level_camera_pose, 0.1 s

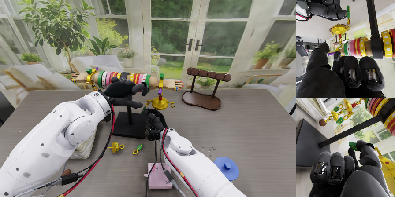R -22 538 493, -69 -50 52, 1 -73 -68, 17, tips -13 -138 204, -3 -155 195, -10 -117 108, 4 -115 106, 15 -113 97. L -25 391 414, 67 73 13, 27 -41 87, 25, tips -15 141 197, -4 161 185, -8 129 111, 4 125 96, 20 119 86. Camera 690, -1 68 73, 100 1 0
R495635373431450552501427432017t500500500i500500500m500500500r500500500l500500500 L494598353567573513527459587025t500500500i500500500m500500500r500500500l500500500

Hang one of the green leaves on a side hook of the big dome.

R495635373431450552501427432010t499500500i500499500 L494598353568573513527459587024t500499500i500501500
